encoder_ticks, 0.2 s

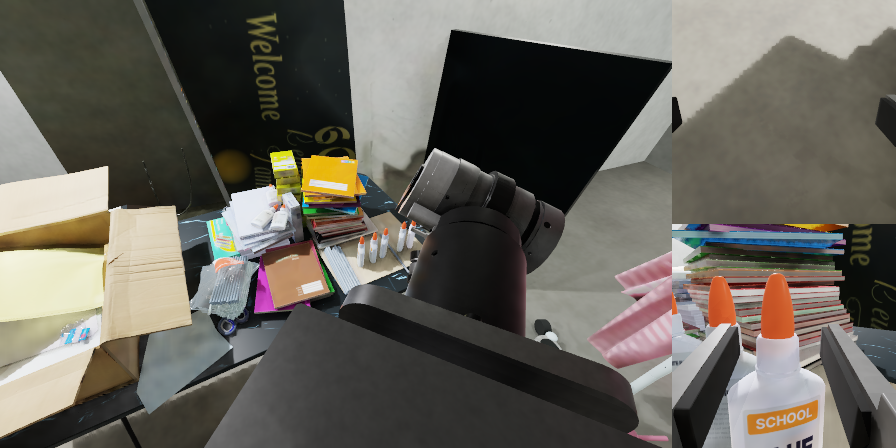R joints 107 -63 67 -58 32 135 -126, 175 -836 85, 99 -4 16, -4 -100 -1, 32. L joints -96 -99 81 -44 27 0 -15, 648 409 -288, 75 -1 -66, 0 -100 2, 82. Torso joints 547. Base. Head -66 41. Camera 97 -70 742, 31 -68 -66, -91 -42 0
3263,1337,2806,1388,2409,3587,619,32,953,918,2967,1553,2357,2050,1879,82,547,0,0,2048,1300,2517

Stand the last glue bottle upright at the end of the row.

3258,1344,2814,1370,2414,3610,637,31,953,918,2967,1553,2357,2050,1879,82,547,0,0,2048,1301,2517
